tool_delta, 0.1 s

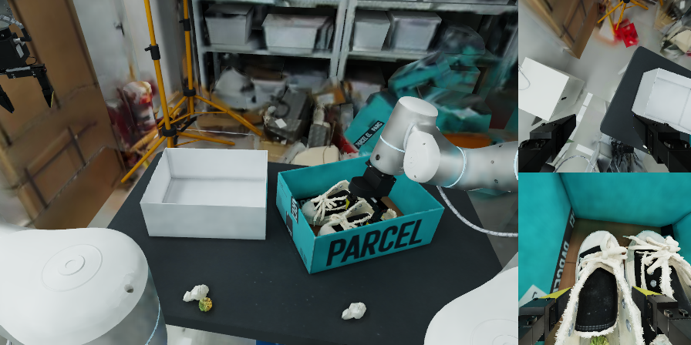R 304 755 722, -24 97 -9, -37 -1 93, 84. L -579 405 775, 3 100 1, 96 -3 28, 84. Camera 830, 0 63 78, 100 0 0

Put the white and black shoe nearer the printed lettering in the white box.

R498499508501500500496 L500500500
